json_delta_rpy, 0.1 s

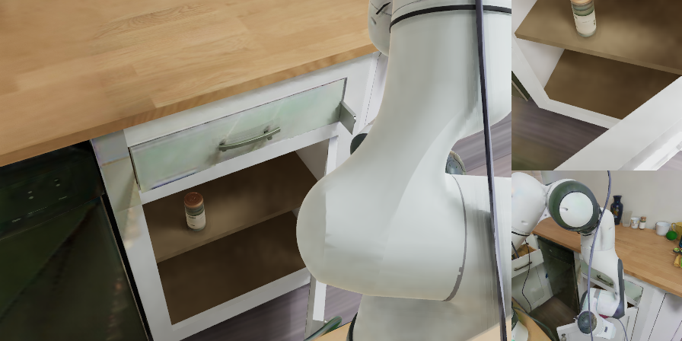R 329 -171 -290, 42 22 -88, 33 -94 -7, 0. Camera -171 270 595, 61 -30 -73, -45 -89 0

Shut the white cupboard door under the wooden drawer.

{"arm": {"position": {"x": 7.3, "y": 9.2, "z": -0.1}, "rotation": {"roll": 1.0, "pitch": -0.8, "yaw": -1.2}}}
